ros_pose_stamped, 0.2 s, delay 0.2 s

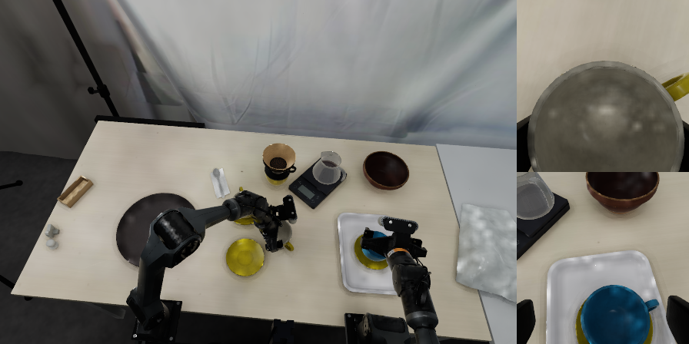R 238 -330 191, 73 -8 -68, -11 -99 0, 99. L 276 -28 51, 7 -39 -92, -97 -23 2, 92. Camera -137 15 1023, 56 3 -83, 8 -100 2
right_pose: {position: {x: 0.2376, y: -0.3303, z: 0.1909}, orientation: {x: 0.914, y: -0.051, z: 0.401, w: 0.022}}
right_gripper: {position: 0.0987}
left_pose: {position: {x: 0.2764, y: -0.0284, z: 0.0510}, orientation: {x: 0.768, y: -0.607, z: 0.152, w: 0.132}}
left_gripper: {position: 0.0918}

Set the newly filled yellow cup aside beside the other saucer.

right_gripper: {position: 0.0998}
left_pose: {position: {x: 0.2794, y: -0.0307, z: 0.0457}, orientation: {x: 0.766, y: -0.608, z: 0.164, w: 0.133}}
left_gripper: {position: 0.0810}
